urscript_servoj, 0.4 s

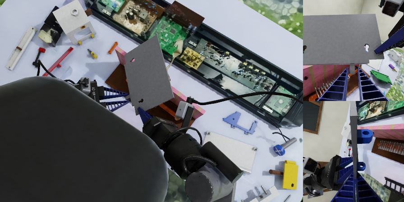R joints 14 -26 18 -132 -66 60 -81, 219 11 266, 30 84 -45, 25 -52 -82, 4. L joints 21 50 -40 -114 11 -21 75, 227 72 232, 67 -73 -16, -70 -68 22, 21. Camera 145 -71 989, 15 10 -98, 54 -84 0
servoj([0.2362, -0.4481, 0.3166, -2.3104, -1.1517, 1.0548, -1.4055]) # right
rq_move(245) # right
servoj([0.3725, 0.8681, -0.7046, -1.9964, 0.1957, -0.3637, 1.3074]) # left
rq_move(203) # left

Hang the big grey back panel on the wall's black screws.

rq_move(255) # right
servoj([0.2811, 1.0346, -0.7487, -1.8809, 0.0980, -0.6545, 1.2573]) # left
rq_move(202) # left
